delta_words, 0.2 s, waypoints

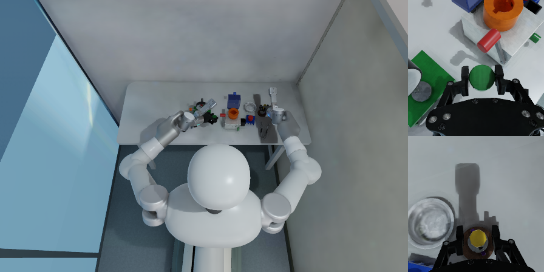R 391 1228 860, -3 67 74, 100 0 4, 35. L 60 1166 742, 59 62 51, 66 0 -75, 30. Camera 1303, 0 89 47, 100 0 0

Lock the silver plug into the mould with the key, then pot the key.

R right 0 tipaway 0 close 2 L right 23 up 14 away 8 tipaway 0 close 11
